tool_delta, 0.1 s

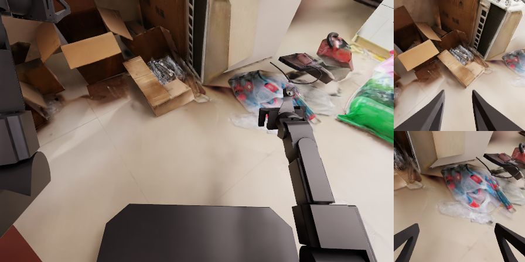R 298 504 386, 9 53 84, 99 -14 -2, 99. L -311 207 441, 12 57 81, 99 1 -15, 36. Base. Camera 888, 2 86 51, 100 -2 0

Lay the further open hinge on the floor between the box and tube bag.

L500500500500500500501 B510503494
